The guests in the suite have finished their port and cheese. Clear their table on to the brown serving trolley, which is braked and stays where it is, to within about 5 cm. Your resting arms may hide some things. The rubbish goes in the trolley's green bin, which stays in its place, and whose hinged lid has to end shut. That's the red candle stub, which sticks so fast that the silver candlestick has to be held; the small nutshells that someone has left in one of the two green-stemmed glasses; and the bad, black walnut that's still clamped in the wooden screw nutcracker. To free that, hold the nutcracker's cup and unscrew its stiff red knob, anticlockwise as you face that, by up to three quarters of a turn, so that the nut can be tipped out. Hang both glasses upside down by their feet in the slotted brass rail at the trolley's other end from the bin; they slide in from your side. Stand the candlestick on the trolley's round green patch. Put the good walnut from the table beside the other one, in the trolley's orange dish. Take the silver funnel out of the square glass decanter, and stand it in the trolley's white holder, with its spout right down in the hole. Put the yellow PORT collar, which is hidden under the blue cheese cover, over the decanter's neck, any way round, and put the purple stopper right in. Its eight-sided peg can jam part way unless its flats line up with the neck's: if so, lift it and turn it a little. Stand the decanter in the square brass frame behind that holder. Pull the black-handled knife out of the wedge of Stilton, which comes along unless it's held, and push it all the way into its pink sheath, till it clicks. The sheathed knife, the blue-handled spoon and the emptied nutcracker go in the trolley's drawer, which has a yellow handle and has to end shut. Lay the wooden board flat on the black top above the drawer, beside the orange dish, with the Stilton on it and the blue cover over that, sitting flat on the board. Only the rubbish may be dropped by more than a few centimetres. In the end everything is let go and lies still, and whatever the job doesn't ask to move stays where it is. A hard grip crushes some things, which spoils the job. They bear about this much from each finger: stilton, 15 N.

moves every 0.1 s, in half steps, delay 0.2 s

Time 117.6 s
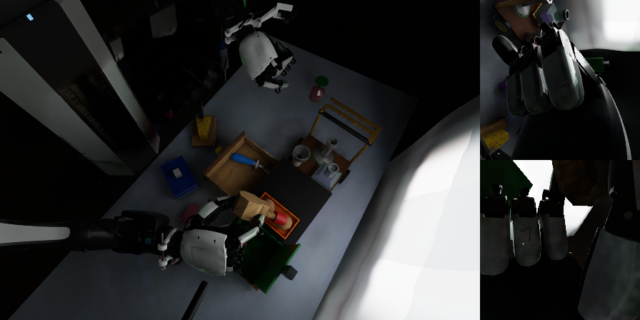C565 R503632283559493581425531558052 L530635375533594506518500402044

R506480513465486506490
R506484513467484506490
R506484515467484506490
R506484513465486506490
R506484513465484506490
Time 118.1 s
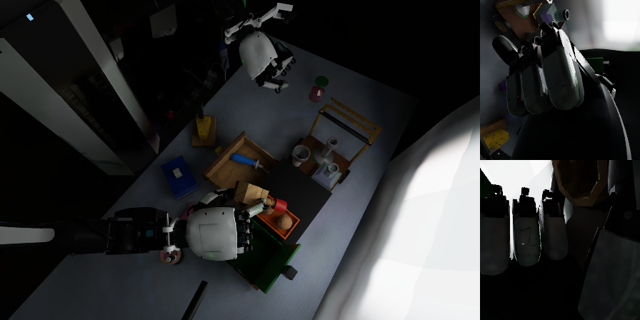C565 R504630288545522586415540534052 L530635375533594506518500402044

R506486517465484506490
R506488515465486504490
R504490517465486506490
R501490520465486506490
R499492522465486506490
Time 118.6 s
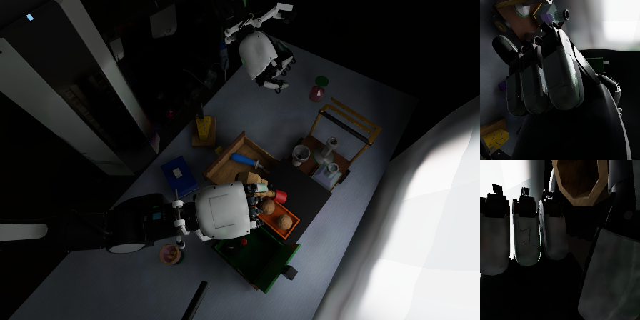C565 R504630292531551580409541508052 L530635375533594506518500402044

R499492524465486504490
R499496526465488504490
R498496530465488504490
R495498536463486505490
R495498538463486503490
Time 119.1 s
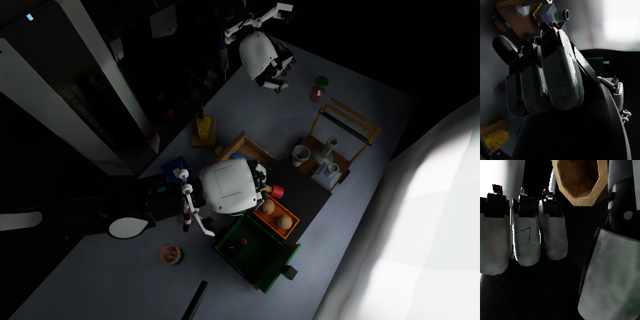C565 R503631296520576562408536486052 L530635375533594506518500402044

R493500537464488501490
R491502539464488501490
R488504543462488501490
R488506545462490501490
R486508547462490499490
